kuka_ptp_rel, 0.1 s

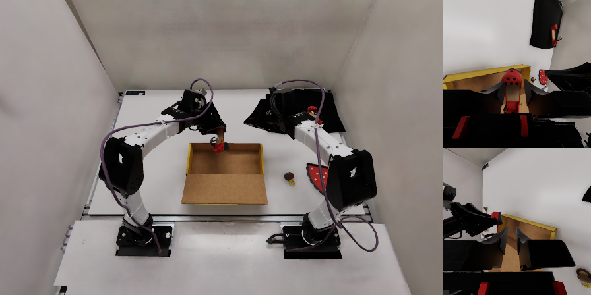R joints 19 90 69 -14 -19 38, 392 -90 206, 62 56 -55, 10 -75 -65, 18. L joints -26 102 80 -23 13 -43, 391 36 168, 52 -52 -68, 0 -80 60, 45. Camera -209 2 946, 54 2 -84, 1 -100 -2

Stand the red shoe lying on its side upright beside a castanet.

R: PTP_REL {A1 -1.26, A2 0.31, A3 0.09, A4 0.07, A5 0.29, A6 -1.48}
R: GRIP(18.0)
L: PTP_REL {A1 0.33, A2 -0.38, A3 -0.15, A4 -0.58, A5 -0.06, A6 2.87}
L: GRIP(0.0)
